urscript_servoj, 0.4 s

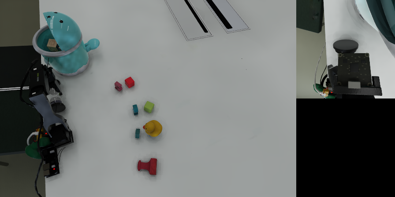R joints -94 30 -13 85 -1, -16 143 30, 1 -20 -98, 100 5 0, 40. Camera 148 -200 523, 21 43 -88, 94 -34 6
servoj([-1.6339, 0.5169, -0.2295, 1.4816, -0.0115])
rq_move(121)

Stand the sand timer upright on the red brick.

servoj([-1.6329, 0.5420, -0.2384, 1.4717, -0.0127])
rq_move(255)
